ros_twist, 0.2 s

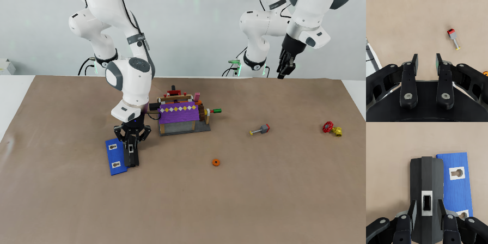R 581 -206 44, 31 -17 -94, 18 -96 23, 34. L 385 368 253, 0 0 -100, 98 -18 0, 33. Camera 1073 -34 853, -60 3 -80, 2 100 3

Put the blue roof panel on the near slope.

right_twist: {linear: {x: 0.005, y: -0.004, z: -0.018}, angular: {x: 0.00, y: 0.00, z: 0.00}}
right_gripper: {position: 0.033}
left_twist: {linear: {x: -0.001, y: -0.001, z: 0.002}, angular: {x: 0.00, y: 0.00, z: 0.00}}
left_gripper: {position: 0.033}
